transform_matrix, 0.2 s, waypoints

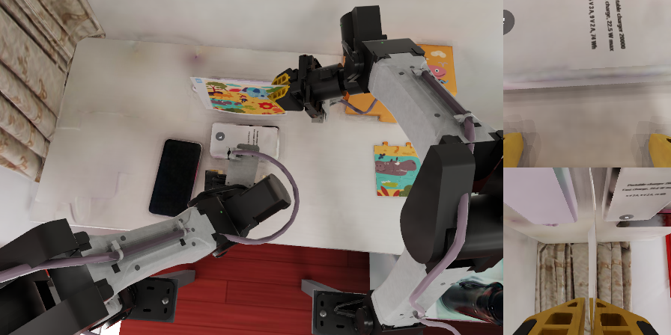R 396 -27 128, -1 85 -53, -100 1 2, 2. L 254 26 20, 62 -1 -78, -4 -100 -2, 86. Camera 97 -7 698, 26 2 -97, 8 -100 0
right matrix: -0.021 -1.000 -0.007 0.396 -0.526 0.005 0.851 -0.027 -0.850 0.021 -0.526 0.128; gripper: 0.002
left matrix: 0.780 -0.038 0.624 0.254 -0.041 -0.999 -0.009 0.026 0.624 -0.019 -0.781 0.020; gripper: 0.086

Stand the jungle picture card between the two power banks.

right matrix: -0.022 -1.000 -0.007 0.396 -0.526 0.006 0.850 -0.027 -0.850 0.023 -0.526 0.128; gripper: 0.000
left matrix: 0.760 -0.012 0.650 0.272 -0.016 -1.000 -0.001 0.023 0.650 -0.010 -0.760 0.024
